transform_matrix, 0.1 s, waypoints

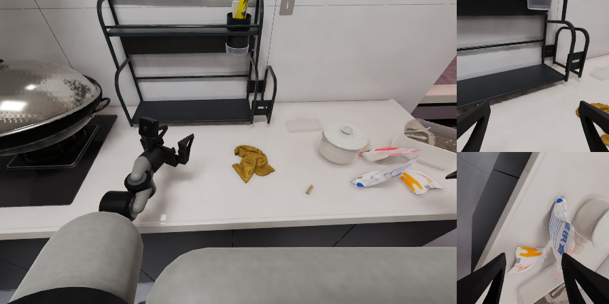R 307 -438 185, 36 20 -91, 75 52 41, 56. L 515 205 158, 90 -43 0, -43 -90 0, 90. Base. Camera 62 58 550, 69 0 -72, 0 -100 0
right matrix: -0.558 0.747 0.361 0.307 0.829 0.524 0.197 -0.438 -0.042 0.409 -0.912 0.185; gripper: 0.056
left matrix: 0.001 -0.428 0.904 0.515 -0.004 -0.904 -0.428 0.205 1.000 -0.003 -0.002 0.158; gripper: 0.090
base: 0.000 0.000 0.000

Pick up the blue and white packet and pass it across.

right matrix: -0.552 0.752 0.361 0.307 0.833 0.518 0.196 -0.438 -0.039 0.409 -0.912 0.185; gripper: 0.055
left matrix: 0.001 -0.432 0.902 0.515 0.003 -0.902 -0.432 0.205 1.000 0.003 0.001 0.158; gripper: 0.089
base: 0.015 -0.002 0.008
